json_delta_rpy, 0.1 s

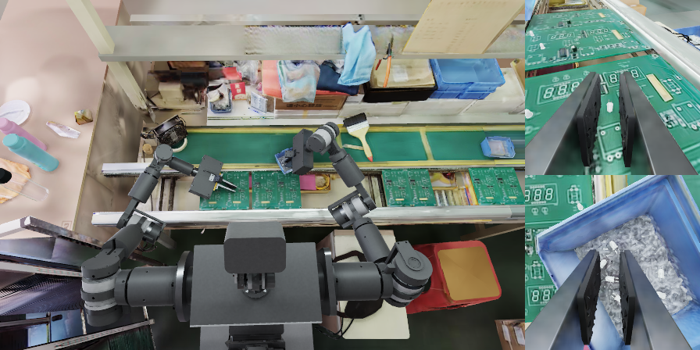R 479 -144 158, 2 37 -93, 100 -8 0, 12. L 381 90 131, -29 -87 -40, -95 32 1, 11. Camera -28 -3 1302, 37 -3 -93, -2 -100 2

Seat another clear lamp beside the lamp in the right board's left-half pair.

{"right": {"position": {"x": -0.4, "y": 0.0, "z": -1.8}, "grip": 0.14}, "left": {"grip": 0.12}}
